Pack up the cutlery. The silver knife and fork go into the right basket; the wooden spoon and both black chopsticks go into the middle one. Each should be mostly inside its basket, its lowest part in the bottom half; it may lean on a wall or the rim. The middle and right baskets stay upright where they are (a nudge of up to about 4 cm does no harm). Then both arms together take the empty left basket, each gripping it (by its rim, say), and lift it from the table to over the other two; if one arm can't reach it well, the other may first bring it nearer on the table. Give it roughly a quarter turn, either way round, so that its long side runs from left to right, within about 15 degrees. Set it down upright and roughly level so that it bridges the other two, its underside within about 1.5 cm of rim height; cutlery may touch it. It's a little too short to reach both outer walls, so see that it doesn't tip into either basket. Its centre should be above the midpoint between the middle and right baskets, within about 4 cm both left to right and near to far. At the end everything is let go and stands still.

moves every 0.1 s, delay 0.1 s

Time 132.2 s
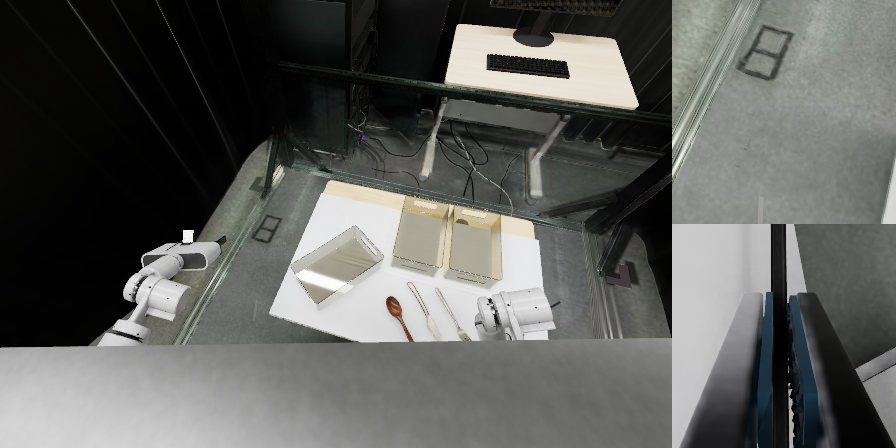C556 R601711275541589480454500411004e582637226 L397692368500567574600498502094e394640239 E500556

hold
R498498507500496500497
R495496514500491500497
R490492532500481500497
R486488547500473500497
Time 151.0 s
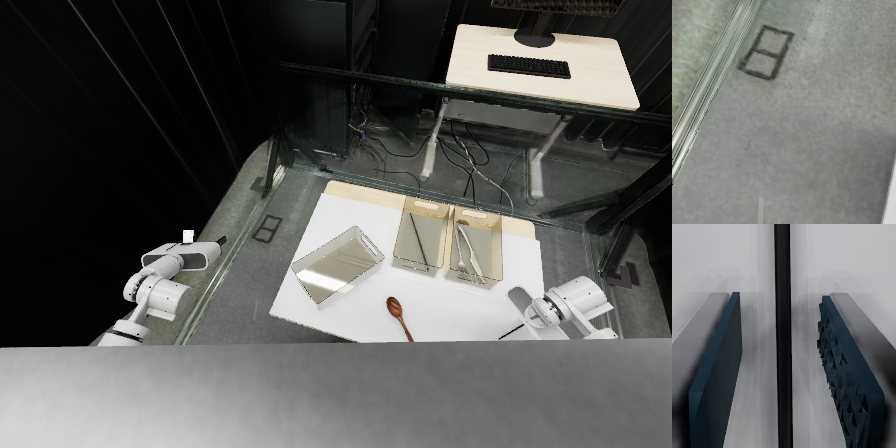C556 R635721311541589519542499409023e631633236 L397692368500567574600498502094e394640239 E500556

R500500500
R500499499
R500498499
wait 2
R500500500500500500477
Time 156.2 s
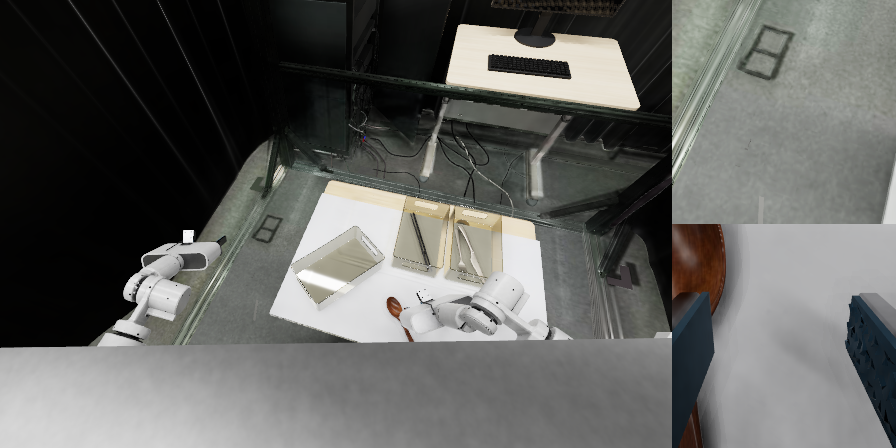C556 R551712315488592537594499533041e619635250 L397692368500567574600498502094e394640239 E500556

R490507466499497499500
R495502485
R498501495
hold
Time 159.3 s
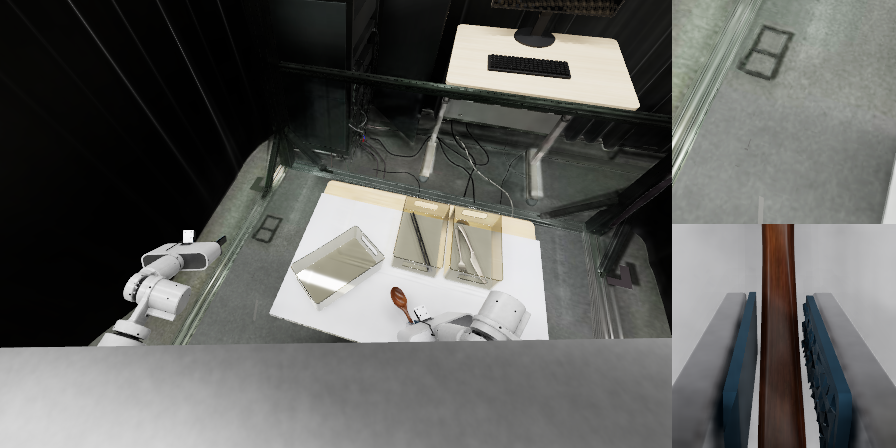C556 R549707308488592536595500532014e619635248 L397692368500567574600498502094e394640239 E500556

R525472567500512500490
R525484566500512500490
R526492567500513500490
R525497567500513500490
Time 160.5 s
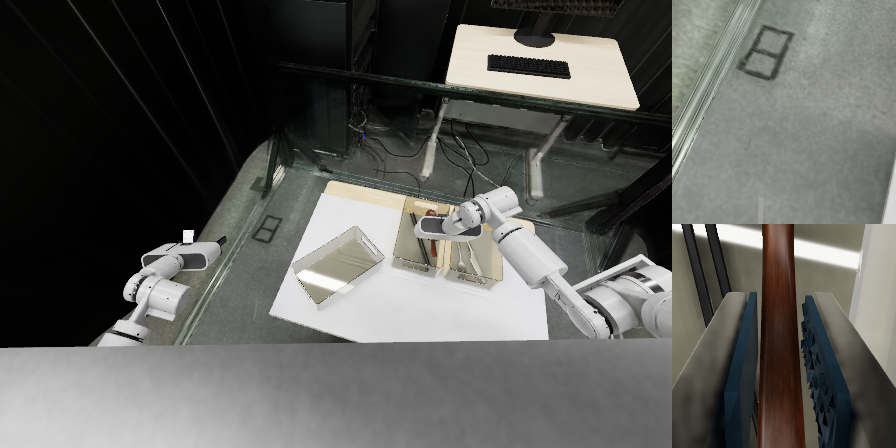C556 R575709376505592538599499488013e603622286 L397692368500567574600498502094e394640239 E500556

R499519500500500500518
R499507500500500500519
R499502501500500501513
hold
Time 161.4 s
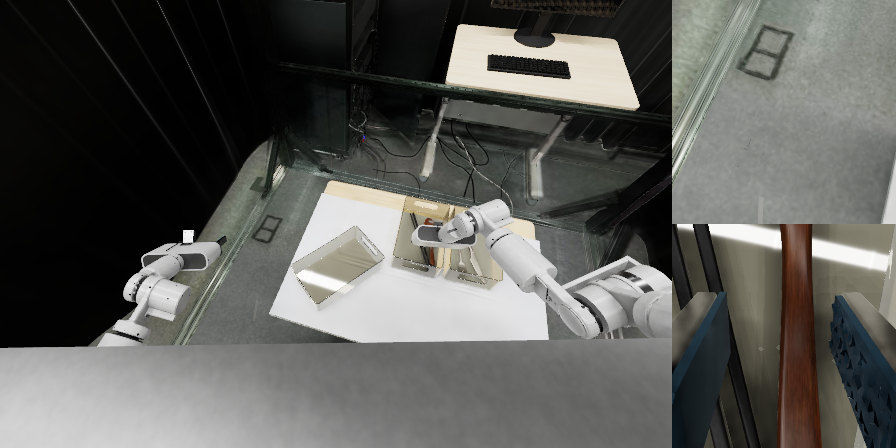C556 R575718376505593537599500488031e600622287 L398692368501567574600498501094e393640239 E500556

R500463500 L543503494498517501500
R500447500 L562506491497524502500
R493458496501498500514 L569508490497527502460
R484476492502497500514 L570509490497527502460
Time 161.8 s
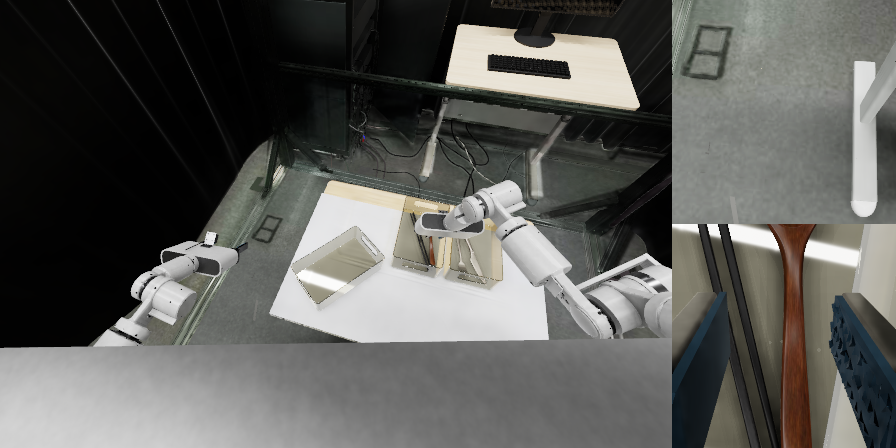C556 R574701376504592538599500489035e604622286 L418693365520569569596500473089e386638243 E500556

R461490482505492500506 L569509490497527502461
R443498474507488501500 L570508490497527502475
R435502469507487502500 L569507491497527502488
R435502470507487501500e477516472 L569505491497527502495
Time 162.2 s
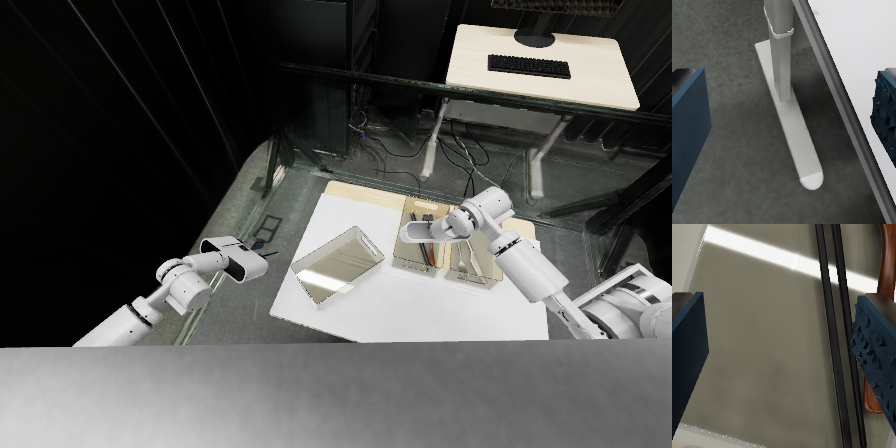C556 R560697369500590544600501499045e604625281 L444697361540573555581500441050e380635255 E500556

R435501470507486501500e474515472 L553502494497521501500
R434501469507486502500 L538500497498515501500
R434502469508487502500 L519499499499507500500
R434501470508487501500 L506498500
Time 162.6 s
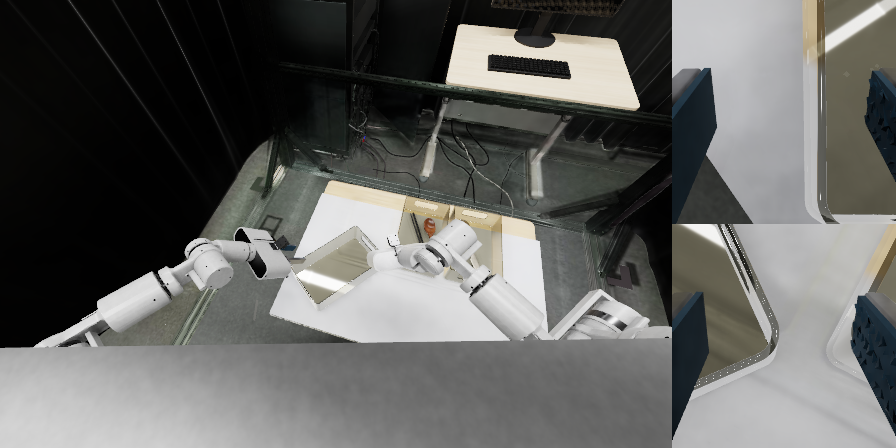C556 R530698355487584553598501522045e593631269 L468699358554576536557499418047e382629274 E500556

R434500470507486501500
R435501470507487501500
R435501470508487502500
R433500469508486502500
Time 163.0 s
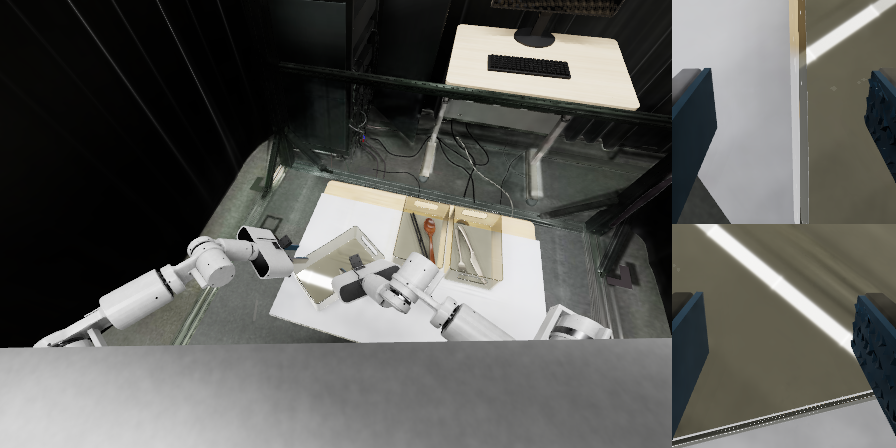C556 R502698343474577559591499540045e582632262 L469699358554576536556499417047e383629275 E500556

R438500471507487501500
R442499473506488501500
R465499484504493501500
R485499493502497501500
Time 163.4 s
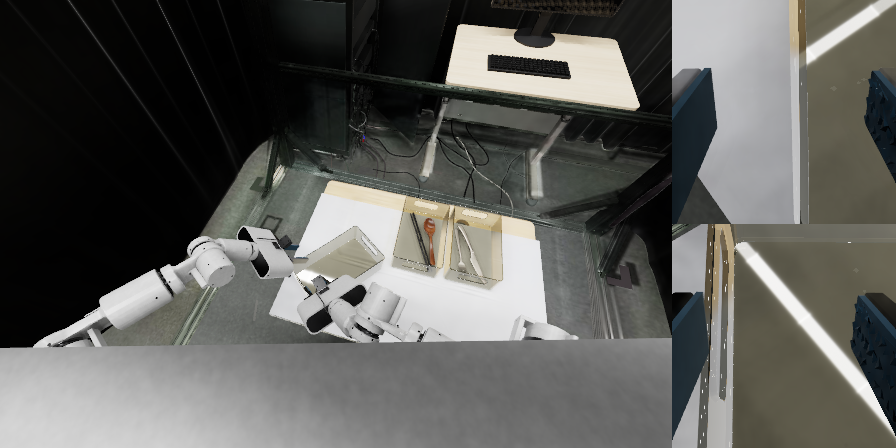C556 R477698332462570560583497556045e572631257 L469698358554576536556499417047e383629275 E500556

R496500498
hold
hold
hold
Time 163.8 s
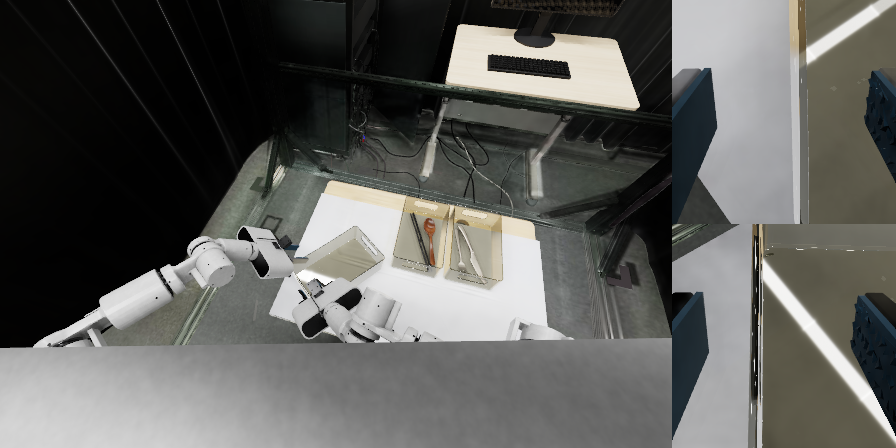C556 R476698330461570560582496557045e570631256 L469698358554576536556499417047e383629275 E500556

R499506499 L501506499
R497511499 L502511498
R496520498499500500500 L503520497500501501500
R495526497 L504527497
R497519498499500500481 L503519499500501500480
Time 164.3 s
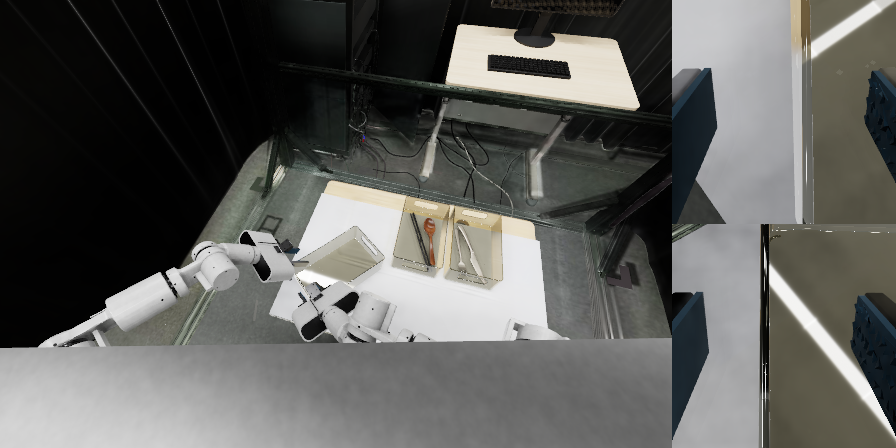C556 R475705330461570560582496557045e568630256 L469705357554576536556499417047e385629275 E500556

R499510500500500500481 L501510500500500499480
R500504500500500500464 L500504500500500500463
R500501500500500500471 L501501499500500500471
R500500500500500500482 L500500500500500500481
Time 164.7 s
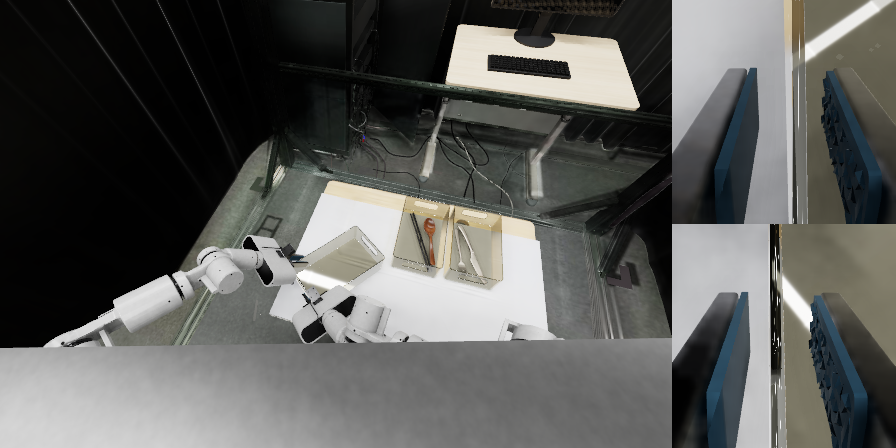C556 R474709330461570560582497557012e565629256 L470709357554576535556499417013e386630275 E500556

R500500500500500500495 L500500500500500500494
hold
hold
hold
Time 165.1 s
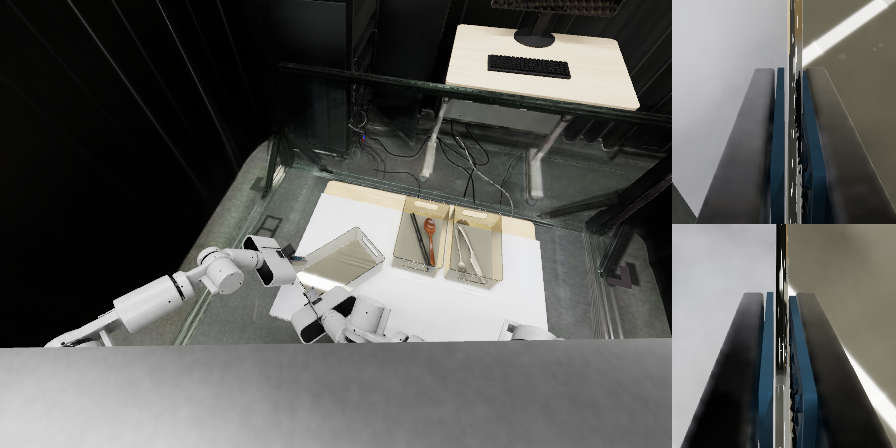C556 R473709329460570560582498557004e565629256 L470709357554576536556499417003e386630275 E500556

R500496500 L500496500
R500493500 L500493500
R500478500 L500477500
R500463500 L500462500
R501454500 L499452501
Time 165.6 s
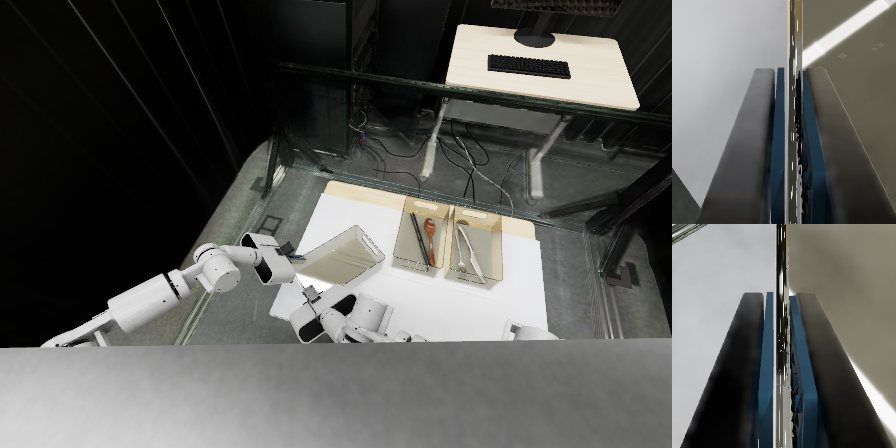C556 R473702329461570559582498557004e567630256 L470703356554577535556499417003e385629274 E500556

R501448499 L500446501
R501462499 L500461501
R500479500e503498510 L500477501
R500491500e502498509 L500490500
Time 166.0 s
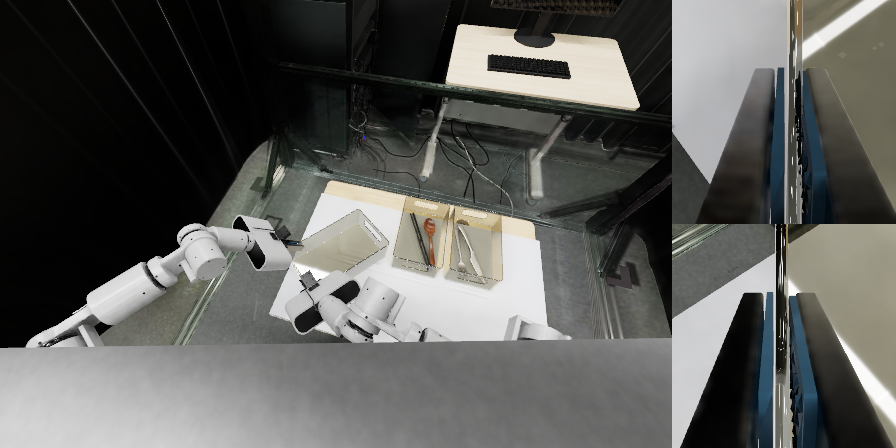C556 R473684329461570559582498557004e569630257 L470685356554576535556499417003e381627276 E500556

R500497501 L500497501
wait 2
B502500494
B505501488
B507501483
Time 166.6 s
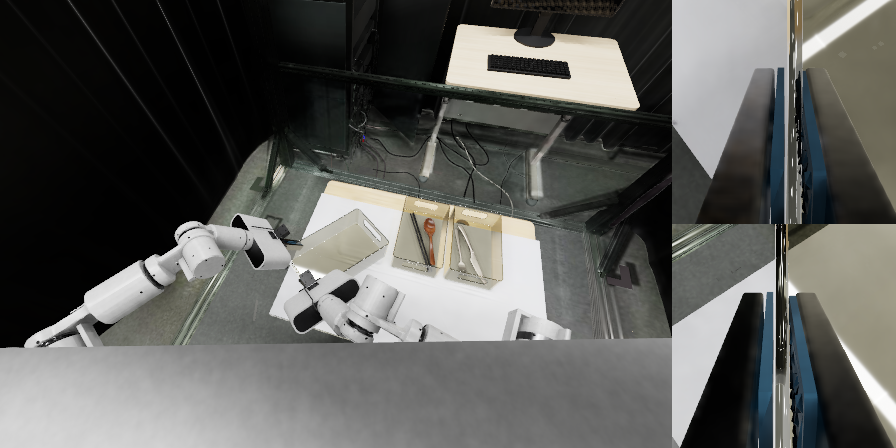C556 R473683329461570559582498557004e570630259 L470684356554577535556499417003e381627277 E500556

B509502481
B509502479
B509502479
B509502479
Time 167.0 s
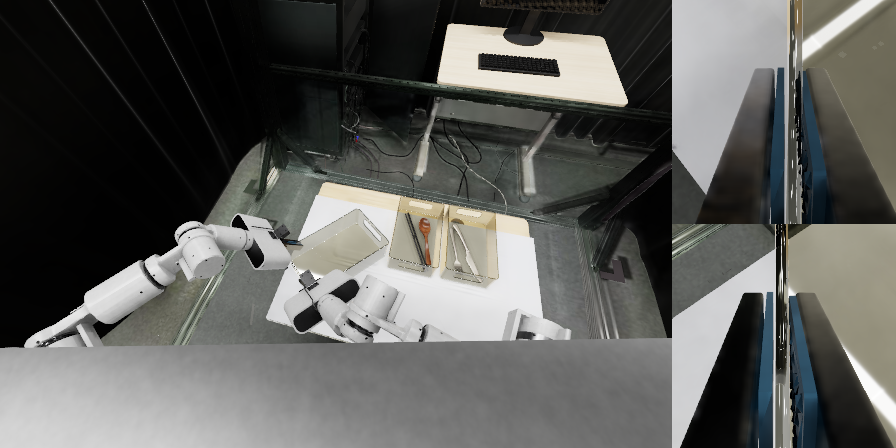C556 R472681327461570559582498557004e569627257 L468681354554577535556499417003e380624275 E500556

B509502478
B509502478
B509502478
B509502478
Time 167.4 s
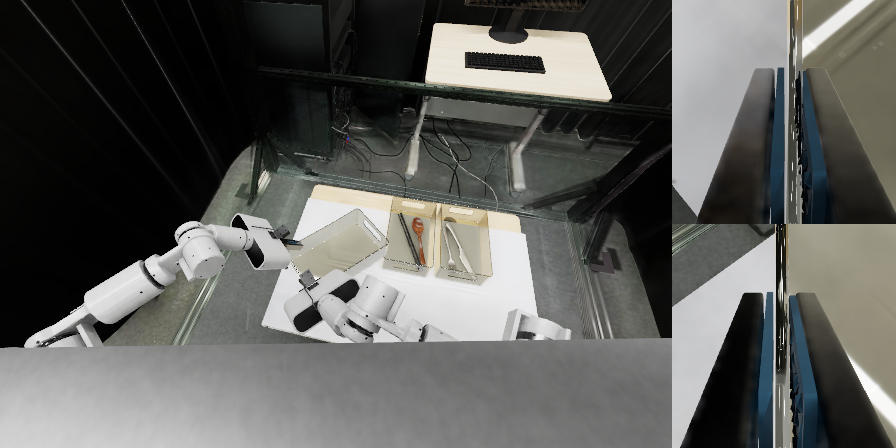C556 R474684330461570559583498556004e571631259 L471685357554577535555499417003e381628278 E500556

B510502478
B510502479
B510502479
B509502479
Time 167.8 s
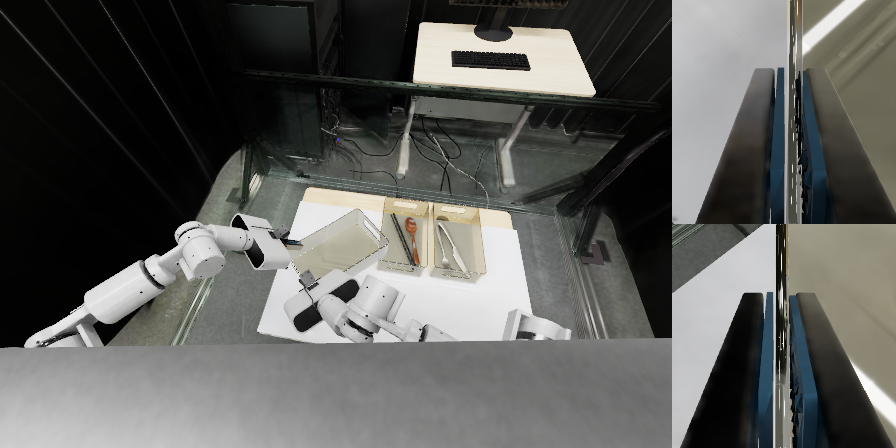C556 R473682330461570559582498556004e569629259 L469683357554577535555499417003e380626278 E500556

B509502478
B509502478
B509502478
B509502478
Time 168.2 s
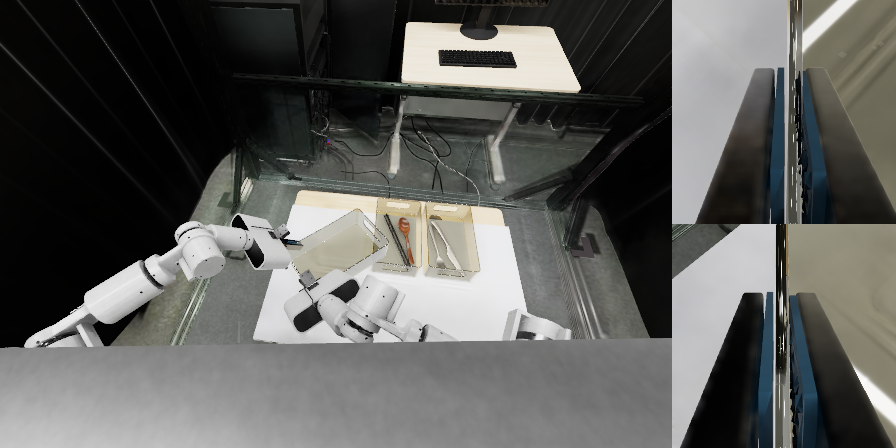C556 R474683329461570559583498556004e570630258 L470684357554577535555499417003e381627277 E500556

B509502478
B509502478
B509502479
B509502479
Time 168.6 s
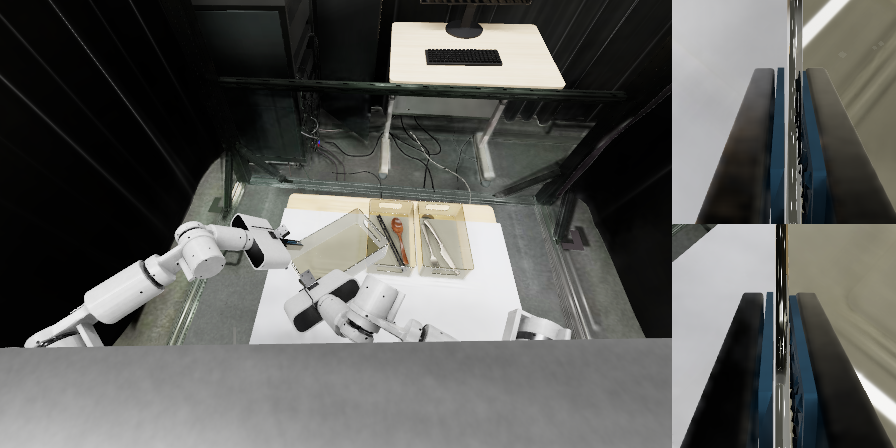C556 R473684329461570559583498556004e570631258 L470685357554577535555499417003e380628278 E500556

B509503479
B509503478
B509503478
B509502478
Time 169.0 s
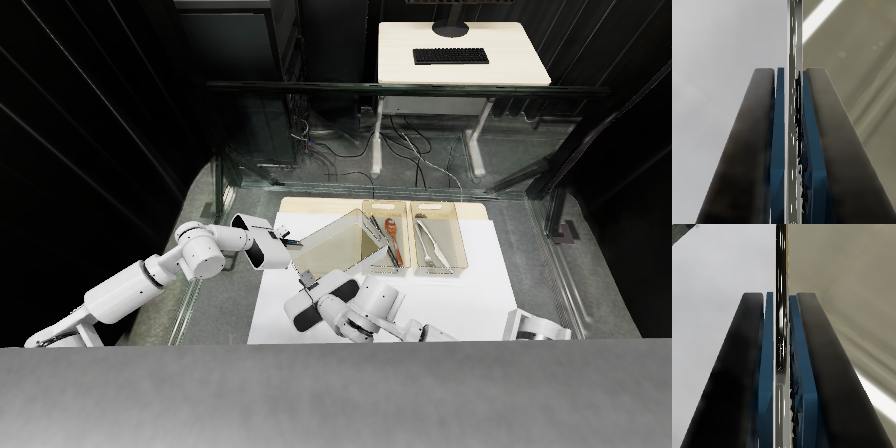C555 R473681331462570560583498556004e568628260 L469682359554577534555499416003e380625281 E500556

B509502478
B509502478
B509502479
B509502479
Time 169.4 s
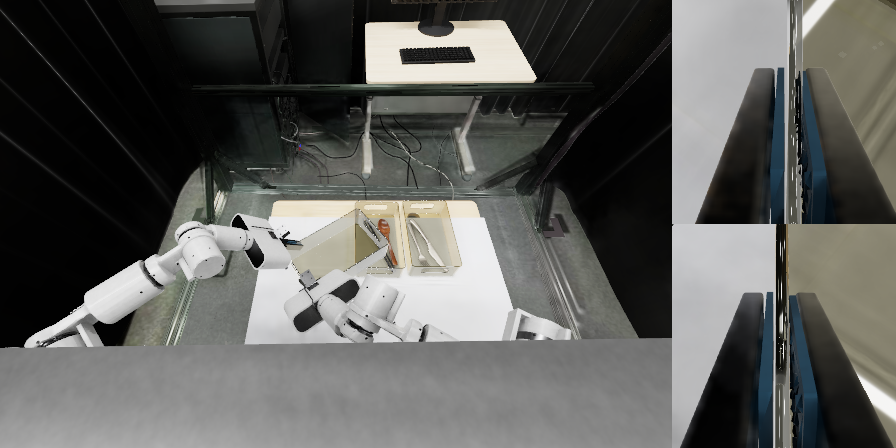C555 R470680330461570559582498557004e567626260 L466681357554577535556499417003e378624277 E500556

B510502479
B509502478
B510502478
B509503478
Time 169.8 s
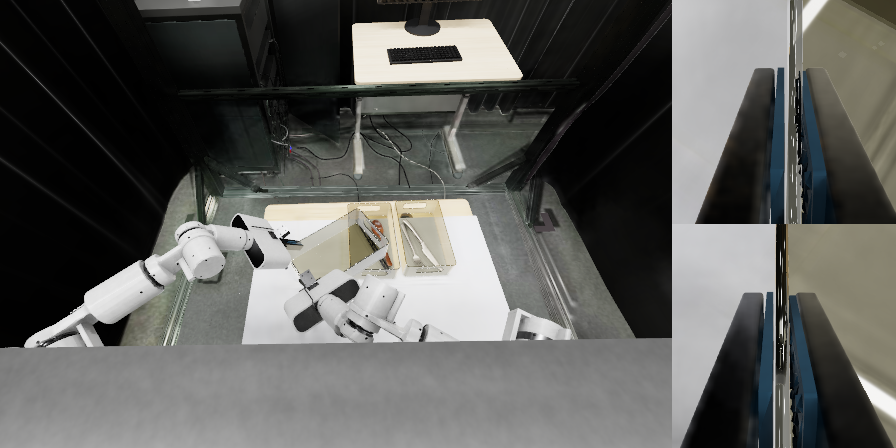C556 R470680332461570559582498557004e567627262 L467681360554577535556499417003e378624280 E500556

B509503478
B509503478
B509502478
B509502478
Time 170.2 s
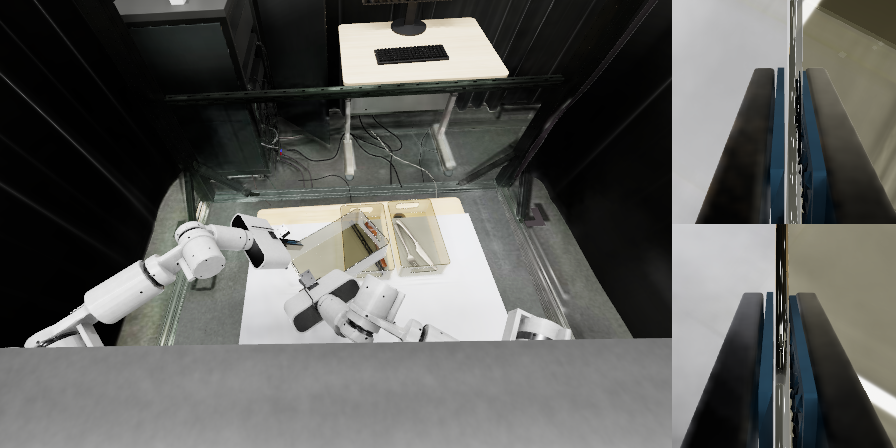C556 R474682329461570559583498556004e570629258 L470683357554577535555499417003e381626278 E500556

B509502479
B509502479
B509502479
B509502478
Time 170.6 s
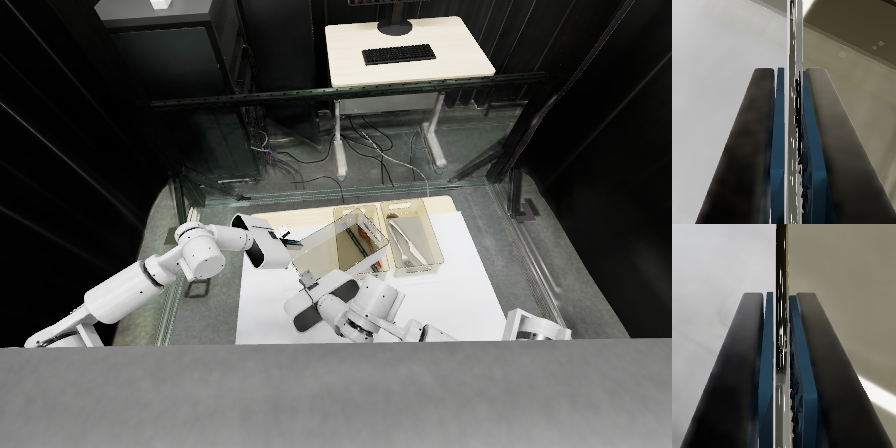C555 R476680330461570559582498557004e573627259 L473681357554577535556499417003e384624277 E500556

B509503478
B509503478
B509503478
B509502478
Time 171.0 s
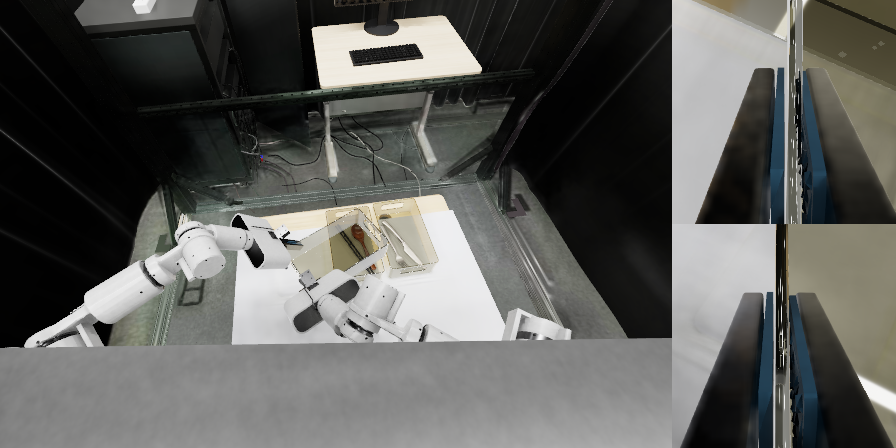C555 R476680330461570559582498557004e573627259 L473681357554577535556499417003e384624277 E500556

B509502478
B509502479
B509502479
B509502479
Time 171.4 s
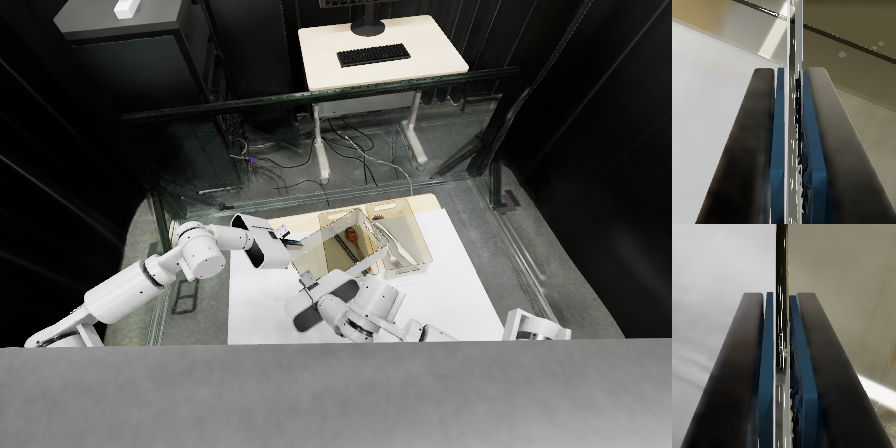C556 R474683327461570559582498557004e571630256 L471684354554577535556499417003e382627274 E500556

B509502478
B509502478
B509502478
B509502478
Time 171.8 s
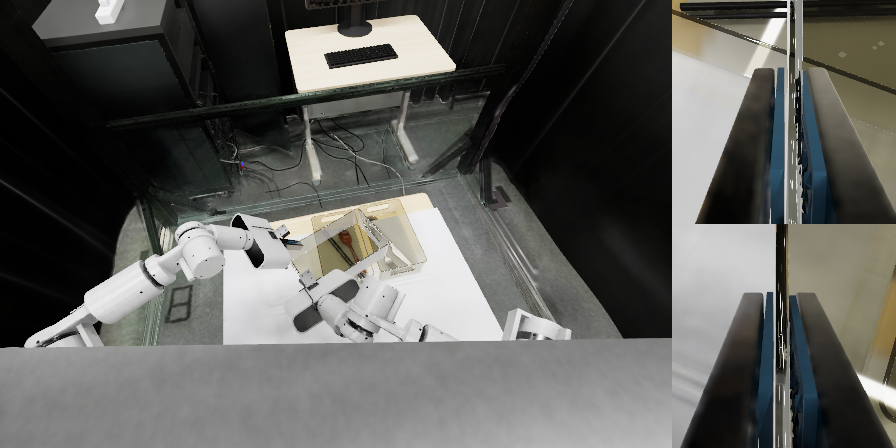C556 R475686329461570559582498557004e572633259 L472687357554577535556499417003e383630277 E500556

B509502478
B509502478
B509502479
B509502479
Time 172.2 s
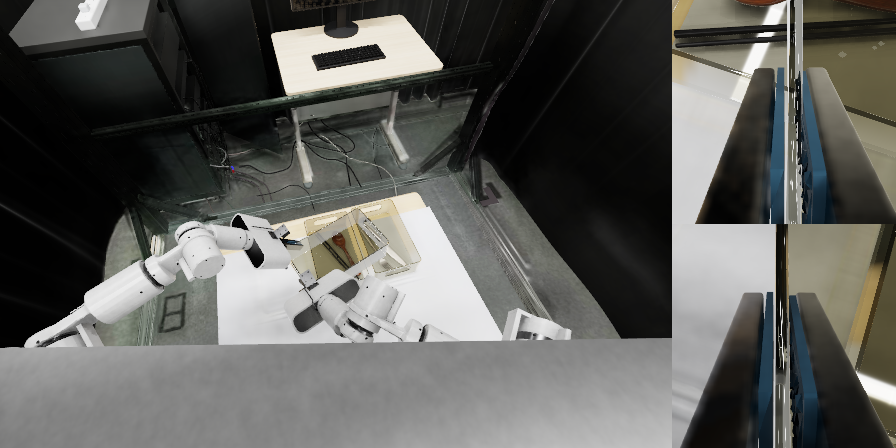C555 R473681329461570559583498556004e569627259 L470681357554577535555499417003e380624277 E500556

B509502479
B509502478
B506501484
B504501490
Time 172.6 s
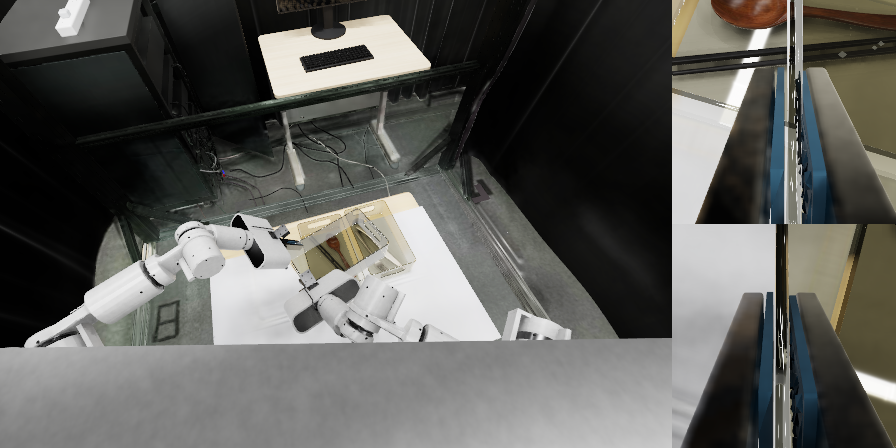C556 R475680333461570560583498556004e571627262 L472681360554577534555499416003e382624281 E500556

B502500494
hold
hold
hold
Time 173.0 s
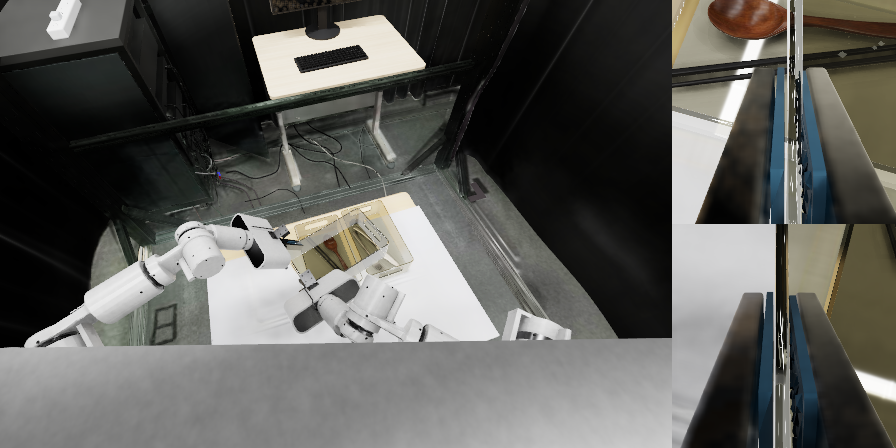C556 R475680332461570559583498556004e571627262 L471681360554577535555499417003e382624281 E500556

hold
R502500504500501500497 L503499504500502500498
R503500508500503500497 L506500508500503500498
R508500524500508500497 L517499525501508500498
R514500537500513500497 L526499538500513500498
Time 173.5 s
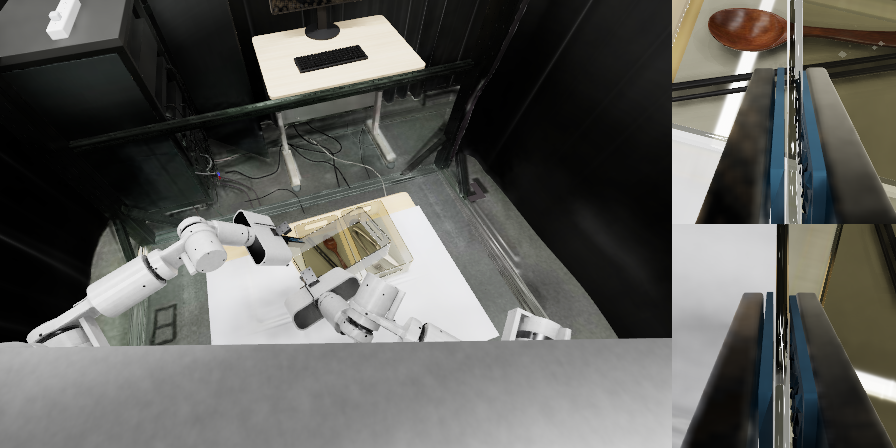C556 R476680336463570561585498553004e570626263 L474681363556576532552498415003e384621286 E500556

R514498540500514500497 L528496540500513500498
R512498537500513500497e484486517 L526496537500512499498
R508499523500508500497e492490516 L517497523500507499498
R503498510 L509496510500503499498
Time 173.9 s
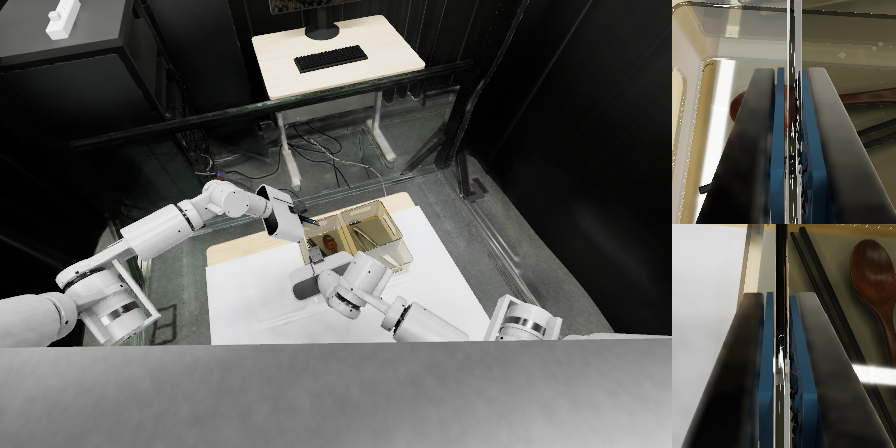C556 R481680351475570567593498537003e564622267 L484680378561576522536499407003e396608303 E500556

R501499503 L503499502
hold
hold
hold
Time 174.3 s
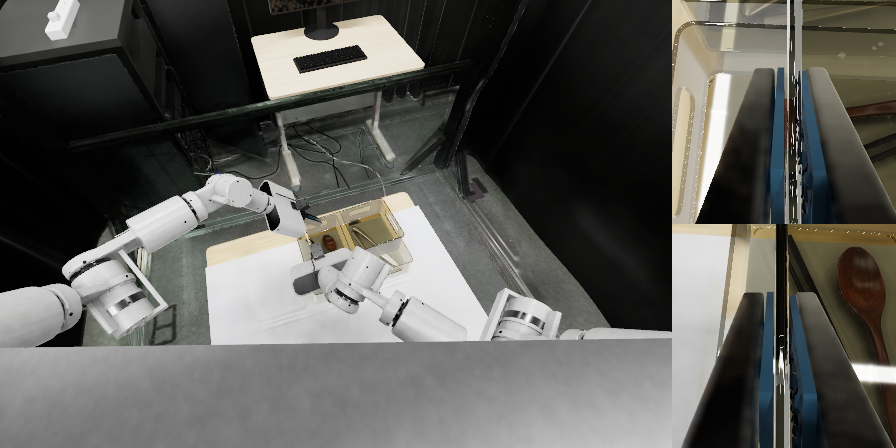C556 R482680352476571567593498536003e563621269 L485680380562576521534498406003e399605306 E500556

R499503500 L500503500
R499506500 L500506501
R500512501 L500511501
R500516501 L499516501500499500498
R500515500 L500514500
